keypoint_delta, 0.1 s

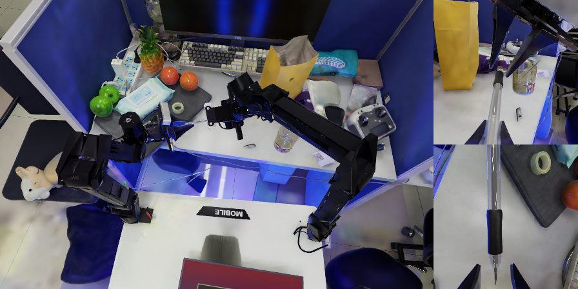R 32 707 486, -44 83 36, -21 -48 85, 22. L -80 716 461, 97 0 24, 24 -1 -97, 8. Camera 894, 1 88 47, 100 -1 0

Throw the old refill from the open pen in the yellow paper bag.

R500500500495489519505511481 L500500500498500508502500492
